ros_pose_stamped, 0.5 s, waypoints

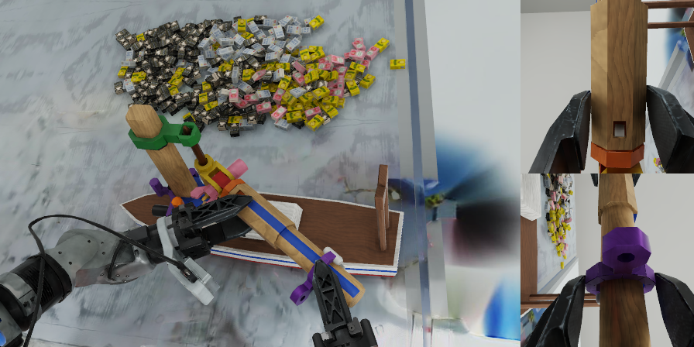R 232 -117 155, 94 35 6, -6 0 100, 47. L 314 -17 160, 40 -92 1, 4 0 -100, 36. Camera 0 -198 717, 53 25 -81, 14 -97 -21
right_pose: {position: {x: 0.2322, y: -0.1170, z: 0.1554}, orientation: {x: 0.387, y: 0.567, z: 0.593, w: 0.420}}
right_gripper: {position: 0.0474}
left_pose: {position: {x: 0.3135, y: -0.0167, z: 0.1601}, orientation: {x: -0.132, y: 0.691, z: -0.693, w: 0.158}}
left_gripper: {position: 0.0360}

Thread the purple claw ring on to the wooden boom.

right_pose: {position: {x: 0.2408, y: -0.1068, z: 0.1566}, orientation: {x: 0.383, y: 0.565, z: 0.597, w: 0.422}}
right_gripper: {position: 0.0041}
left_pose: {position: {x: 0.3134, y: -0.0168, z: 0.1601}, orientation: {x: -0.133, y: 0.691, z: -0.693, w: 0.158}}
left_gripper: {position: 0.0000}
